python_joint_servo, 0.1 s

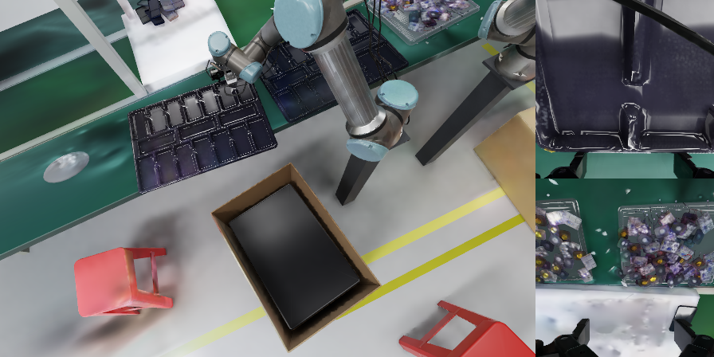R joints 44 -127 110 -96 -71 -42, 372 -373 425, 48 -3 -88, 0 100 -3, 87. L joints 121 -56 107 -161 -105 35, 542 703 8, 42 -5 -91, 12 99 0, 88. Camera -348 822 918, 38 -6 -92, -42 -90 -11
right.servo_j([0.773, -2.216, 1.928, -1.670, -1.242, -0.734])
right.gripper.move(0.087)
left.servo_j([2.107, -0.971, 1.860, -2.812, -1.831, 0.614])
left.gripper.move(0.088)

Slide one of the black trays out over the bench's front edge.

left.servo_j([2.122, -0.987, 1.886, -2.812, -1.845, 0.655])
